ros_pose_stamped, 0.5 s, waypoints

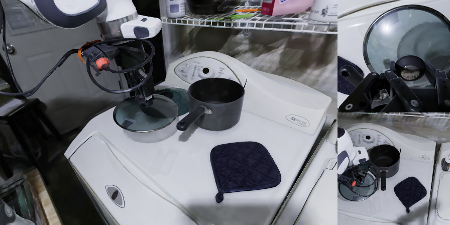R 441 -43 164, 12 -4 -99, 16 99 -2, 55. Camera 194 -444 433, 52 64 -57, 73 -68 -8
pose: {position: {x: 0.4409, y: -0.0427, z: 0.1639}, orientation: {x: 0.082, y: 0.995, z: -0.015, w: 0.063}}
gripper: {position: 0.0547}

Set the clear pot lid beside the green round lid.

pose: {position: {x: 0.4457, y: -0.0392, z: 0.0637}, orientation: {x: 0.079, y: 0.993, z: -0.006, w: 0.087}}
gripper: {position: 0.0141}
